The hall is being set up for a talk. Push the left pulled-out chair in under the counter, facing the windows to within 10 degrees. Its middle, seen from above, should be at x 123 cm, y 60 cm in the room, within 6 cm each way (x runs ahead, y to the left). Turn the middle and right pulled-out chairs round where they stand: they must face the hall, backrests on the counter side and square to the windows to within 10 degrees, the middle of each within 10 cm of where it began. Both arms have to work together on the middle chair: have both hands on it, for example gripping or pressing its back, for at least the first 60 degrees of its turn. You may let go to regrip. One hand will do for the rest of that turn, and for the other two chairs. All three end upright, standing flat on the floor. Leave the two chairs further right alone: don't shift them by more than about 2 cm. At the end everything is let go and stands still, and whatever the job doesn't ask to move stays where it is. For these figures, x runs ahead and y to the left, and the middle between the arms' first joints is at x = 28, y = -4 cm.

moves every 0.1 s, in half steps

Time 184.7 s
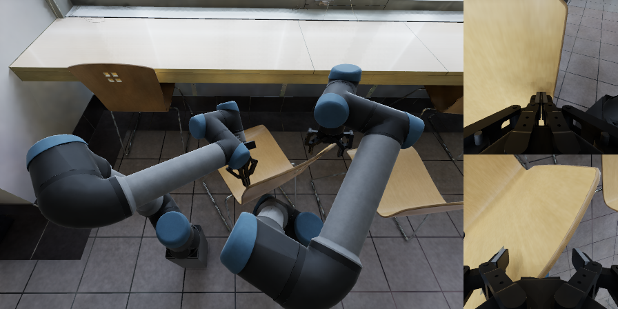C556 R586656353512596476596482478085 L517682335526567430406500465001

R496502506 L505500490
R491502511 L505500490
R487500513 L505500492
R489498513 L505500492
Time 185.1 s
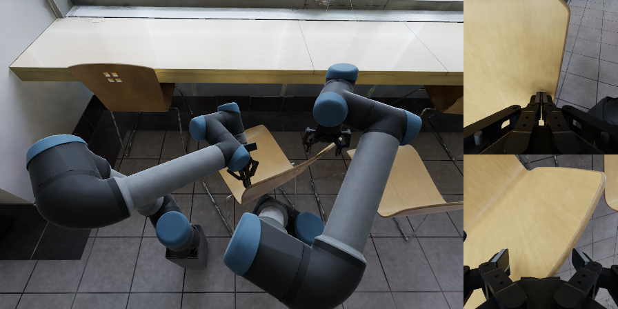C556 R584656355512596475596482479085 L518682334526567430406500465001

R493498510 L502500494
R495498510 L502498494
R497496508502500500500 L502498496
R497496510 L504496496
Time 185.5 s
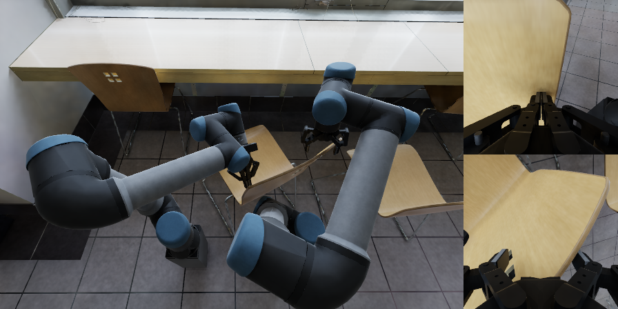C556 R583656356512596476596483479085 L518682333526567430406500465001

R501496508502498500500 L504496496
R503496508 L506494496
R503496510502496500500 L510492497
R505496514502494500500 L512492499
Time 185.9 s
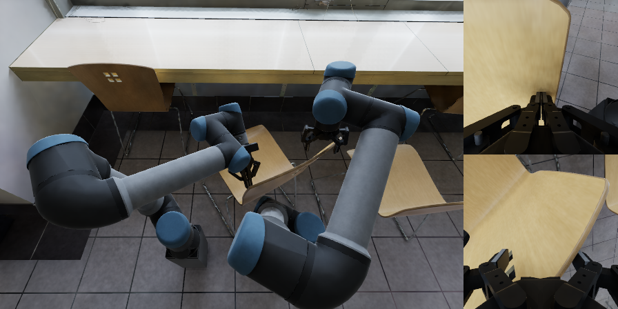C556 R584656357512596476596483480085 L519681333526567430406500465001

R505496516504494500500 L514492499500498500499
R507496518504494500500 L516494499
R507496520504494500500 L518492497500496500499
R509496523502492502500 L520492499
